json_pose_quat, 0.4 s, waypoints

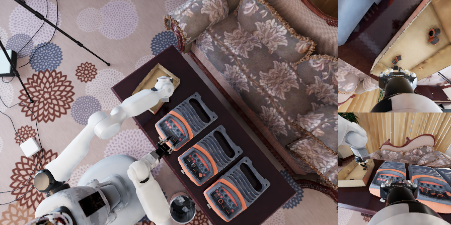R 593 58 124, 81 17 -56, 23 -97 4, 32. L 757 414 19, 26 43 -87, -85 52 0, 19. Camera 500 -24 1447, 11 16 -98, 84 -55 0
{"right": {"position": [0.593, 0.058, 0.124], "rotation": [0.036, -0.876, -0.111, -0.468], "gripper": 0.032}, "left": {"position": [0.757, 0.414, 0.019], "rotation": [0.225, -0.472, 0.843, 0.127], "gripper": 0.019}}

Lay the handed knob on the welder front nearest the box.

{"right": {"position": [0.579, 0.074, 0.140], "rotation": [0.022, -0.823, -0.183, -0.537], "gripper": 0.040}, "left": {"position": [0.745, 0.395, 0.052], "rotation": [0.224, -0.478, 0.840, 0.123], "gripper": 0.007}}
